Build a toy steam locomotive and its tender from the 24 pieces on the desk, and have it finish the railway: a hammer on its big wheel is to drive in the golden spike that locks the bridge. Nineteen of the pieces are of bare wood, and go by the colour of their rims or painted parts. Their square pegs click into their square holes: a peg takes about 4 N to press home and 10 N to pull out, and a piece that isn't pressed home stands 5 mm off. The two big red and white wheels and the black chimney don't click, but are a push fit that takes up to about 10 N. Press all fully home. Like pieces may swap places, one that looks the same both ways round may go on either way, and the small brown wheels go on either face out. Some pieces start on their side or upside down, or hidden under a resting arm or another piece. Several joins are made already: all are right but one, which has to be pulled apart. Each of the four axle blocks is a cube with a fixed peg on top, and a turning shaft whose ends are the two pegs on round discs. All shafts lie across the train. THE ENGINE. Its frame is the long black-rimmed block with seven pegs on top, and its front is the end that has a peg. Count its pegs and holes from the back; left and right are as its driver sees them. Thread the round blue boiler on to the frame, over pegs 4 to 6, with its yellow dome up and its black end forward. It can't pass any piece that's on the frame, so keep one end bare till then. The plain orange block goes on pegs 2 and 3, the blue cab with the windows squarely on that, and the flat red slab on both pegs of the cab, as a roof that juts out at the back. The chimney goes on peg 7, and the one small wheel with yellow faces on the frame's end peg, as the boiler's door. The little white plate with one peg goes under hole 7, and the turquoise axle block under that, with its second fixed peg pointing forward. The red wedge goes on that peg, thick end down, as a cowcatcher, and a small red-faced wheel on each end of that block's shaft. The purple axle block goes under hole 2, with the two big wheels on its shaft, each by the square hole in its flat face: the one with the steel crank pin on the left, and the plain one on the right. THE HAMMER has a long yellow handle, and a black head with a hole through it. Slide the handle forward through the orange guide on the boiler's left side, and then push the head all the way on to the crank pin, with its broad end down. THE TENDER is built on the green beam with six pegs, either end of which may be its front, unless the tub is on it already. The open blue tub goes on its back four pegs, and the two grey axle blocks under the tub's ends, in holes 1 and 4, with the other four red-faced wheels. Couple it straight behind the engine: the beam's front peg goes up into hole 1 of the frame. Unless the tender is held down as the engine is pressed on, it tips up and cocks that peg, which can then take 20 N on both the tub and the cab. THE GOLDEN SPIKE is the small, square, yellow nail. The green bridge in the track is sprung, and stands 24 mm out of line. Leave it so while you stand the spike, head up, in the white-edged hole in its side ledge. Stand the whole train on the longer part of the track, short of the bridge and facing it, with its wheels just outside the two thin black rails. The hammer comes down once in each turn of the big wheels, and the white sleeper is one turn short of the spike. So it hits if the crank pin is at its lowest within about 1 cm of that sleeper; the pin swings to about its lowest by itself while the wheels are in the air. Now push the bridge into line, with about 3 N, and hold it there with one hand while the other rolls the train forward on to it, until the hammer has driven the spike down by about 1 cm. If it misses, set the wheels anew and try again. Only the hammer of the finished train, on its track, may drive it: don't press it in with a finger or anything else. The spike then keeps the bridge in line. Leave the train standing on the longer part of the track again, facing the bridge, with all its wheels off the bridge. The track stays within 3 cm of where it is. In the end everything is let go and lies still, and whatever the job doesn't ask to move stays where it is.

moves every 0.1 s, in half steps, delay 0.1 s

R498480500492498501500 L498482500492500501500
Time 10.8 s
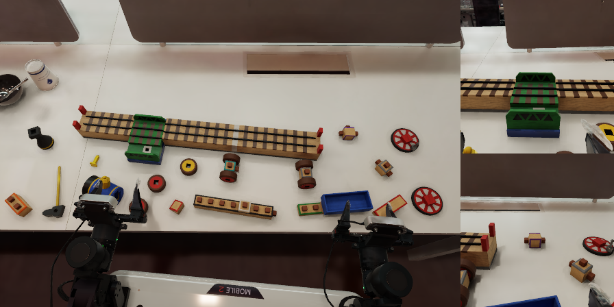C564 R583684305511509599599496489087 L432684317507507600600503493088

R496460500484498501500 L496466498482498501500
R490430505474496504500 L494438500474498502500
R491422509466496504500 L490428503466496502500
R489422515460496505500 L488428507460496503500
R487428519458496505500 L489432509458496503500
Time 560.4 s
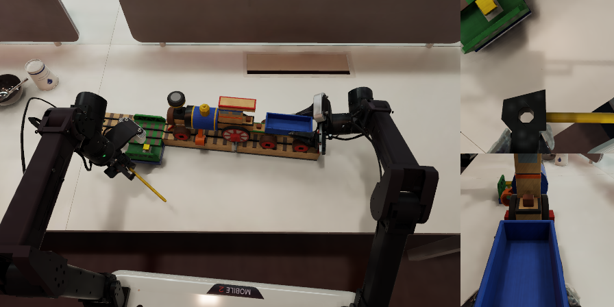C564 R541688361404525511512500599052 L431684327506599509575502434017

L509504515505520510490
L505504514505516508490
L499504512502508506490
L495504510
L497502508
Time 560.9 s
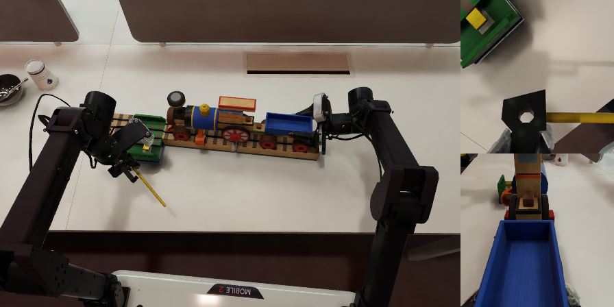C564 R541688361404525511512500599052 L433684328504599510567505426017

L497502508
L497502508
L496502506
L498500504
hold
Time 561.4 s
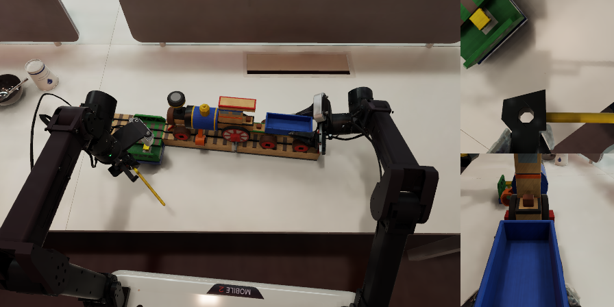C564 R541688361404525511512500599052 L433684329503599511567506426018

L513502507502516504490
L525502512505532510490
L533502514507542512490
L531502514507542512490
L531504514507542514490
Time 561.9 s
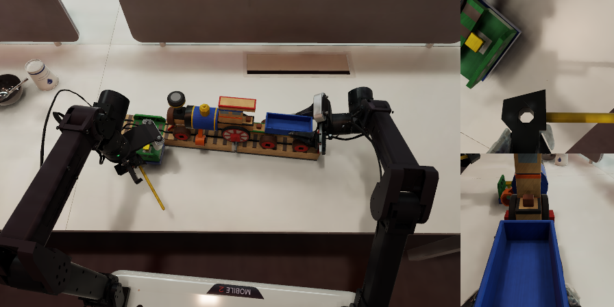C564 R541688361404525511512500599052 L437685331500599513551512415018

L533506516505542514490
L535504515505542514490
L535504515505542514490
L537502513507542514490
L539504513507542514490
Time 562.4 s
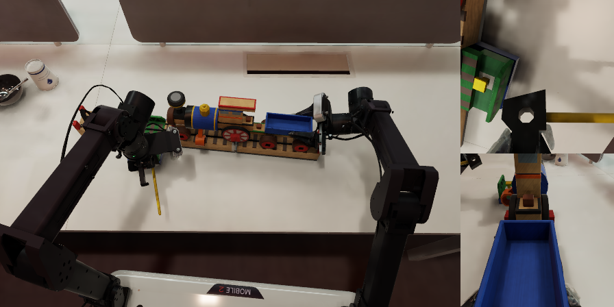C564 R541688361404525511512500599052 L446686334495598518518519403018

L539504513507542516490
L541506513507542516490
L541504513507540514490
L543504513507540514490
L545506513507542516490
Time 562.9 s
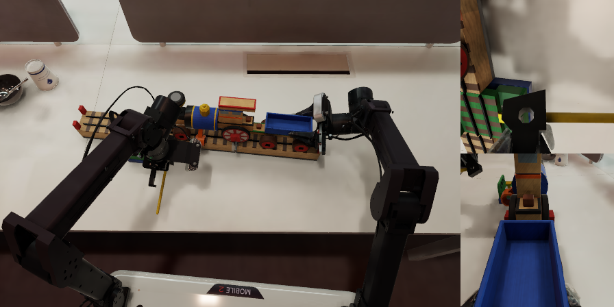C564 R541688361404525511512500599052 L456687336493597525483523404018

L547506511507542516490
L547506509507542516490
L547506509507540516490
L549506508507540516490
L551508508507540516490
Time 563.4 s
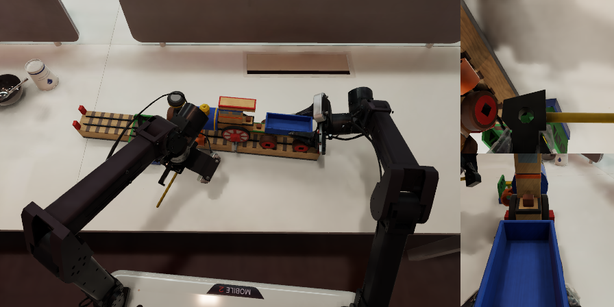C564 R541688361404525511512500599052 L469690338491594533447523419018

L551508506509542515490
L552508504509542517490
L552510502509540517490
L554512500507540518490
L554510502509540517490
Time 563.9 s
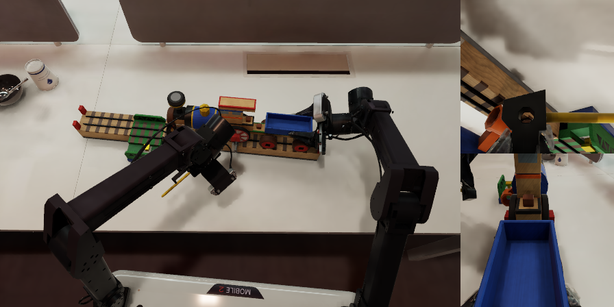C564 R541688361404525511512500599052 L480692338492591540423520440018

L556510500509540517490
L556510498509540519490
L556512498509540519490
L556514496509538519490
L558514494511538517490
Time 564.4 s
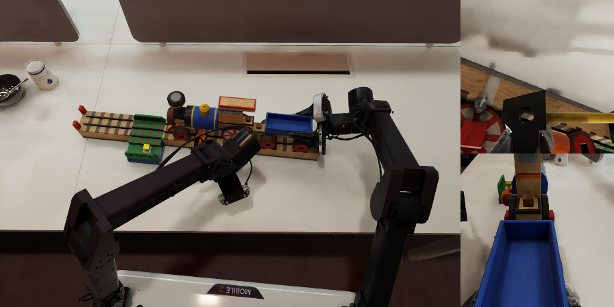C564 R541688361404525511512500599052 L494696337494588547406510469018

L558514494511538519490
L558516494511540519490
L556520492512540521490
L556518492512538521490
L556520494512538521490
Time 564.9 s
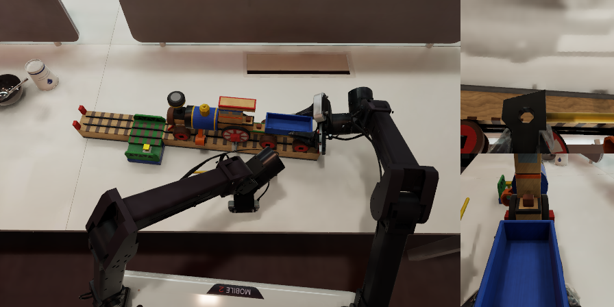C564 R541688361404525511512500599052 L508701335498584554400497501018

L554520494512538521490
L546520501511536519490
L540518505511534519490
L523508508509520513490
L511504519509514509490
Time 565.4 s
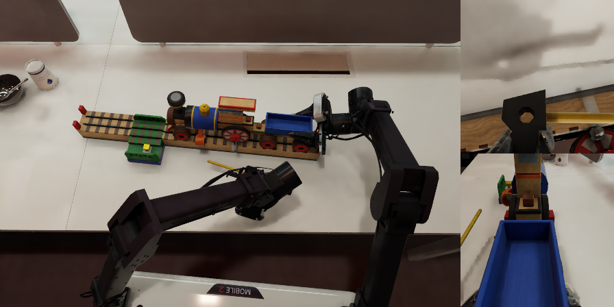C564 R541688361404525511512500599052 L519707333502581559406482528018

L504502528507512510490
L500502528507510508490
L494498523504504504490
L491494519
L487496519
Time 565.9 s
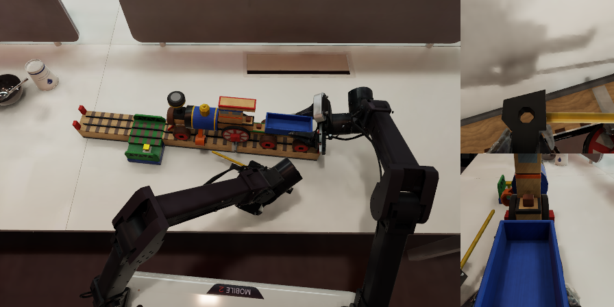C564 R541688361404525511512500599052 L521708338504579561409477535018

L489496517
L491496515
L491496513
L493494513
L494494506
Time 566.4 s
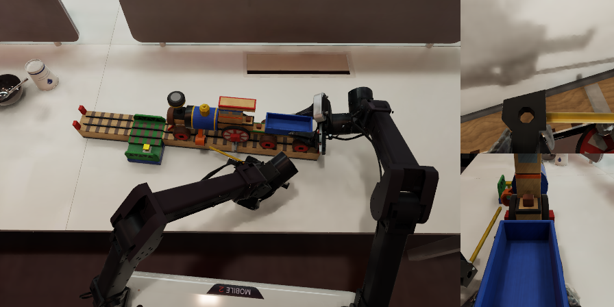C564 R541688361404525511512500599052 L519708341503579561409477534018

L498494502
L500494500
L500494500
L498494502
L498494502
L500496500
L498496500
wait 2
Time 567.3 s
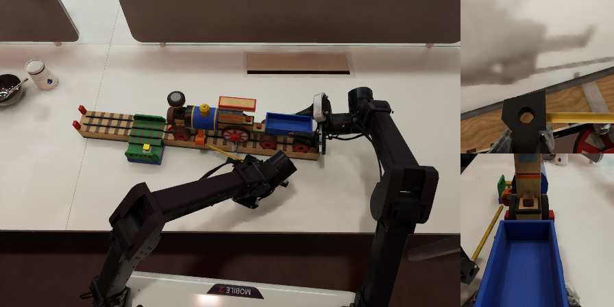C564 R541688361404525511512500599052 L518707342503579562409477534018

hold
hold
L494500504502504500490
L488498507
L481494511
L477492512
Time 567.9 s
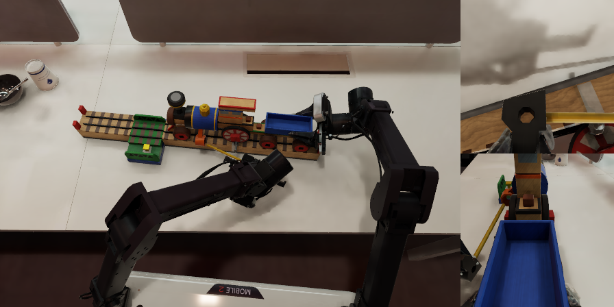C564 R541688361404525511512500599052 L516707342504578562409477535018

L475492512
L475492512
L473492512
L471494512
L475494510
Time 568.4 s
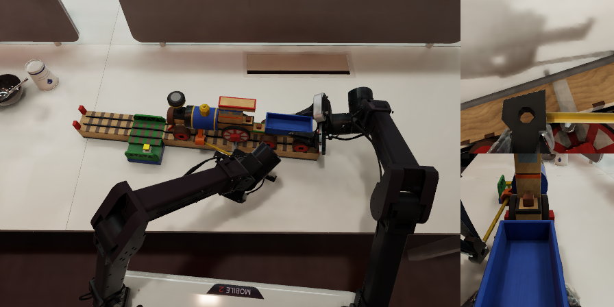C564 R541688361404525511512500599052 L510705345504578562409477535018

L480496507
L486496505
L486498507
L486498507
L486496507
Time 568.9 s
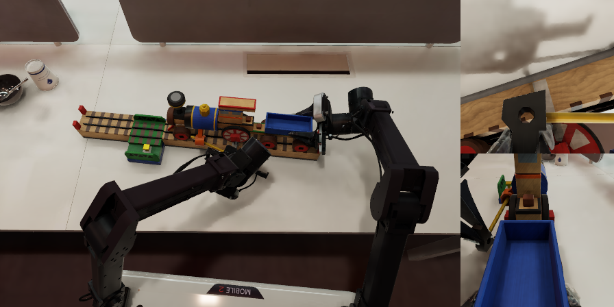C564 R541688361404525511512500599052 L505704347504578562409477535018

L488496505
L494498502
hold
hold
hold
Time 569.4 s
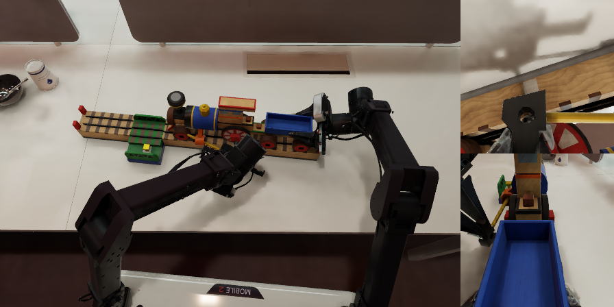C564 R541688361404525511512500599052 L503703348505578562409477536018

hold
L502502502500500502490
L502502504500496502490
L502502506502494502490
L503504508502490502490
L503502510504488502490
L503502510504488500490
L503500512504486500490
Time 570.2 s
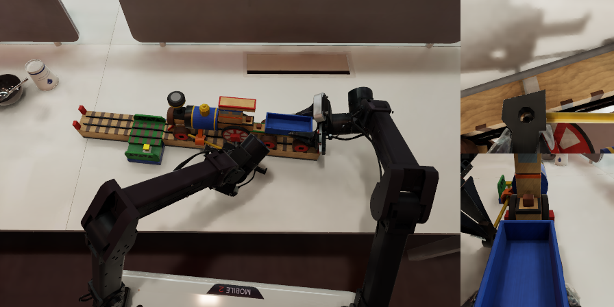C564 R541688361404525511512500599052 L504703349502577563408476531018

L501500512504486502490
L501500514504484502490
L501502516504482502490
L501500516506480500490
L499500516506480500490
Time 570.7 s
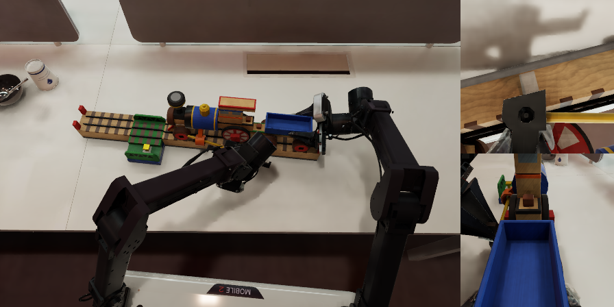C564 R541688361404525511512500599052 L505703352495576565405476520018

L497500514504482502490
L497500514504484502490
L497500508504490502490
L496502504502494502490
L496500504
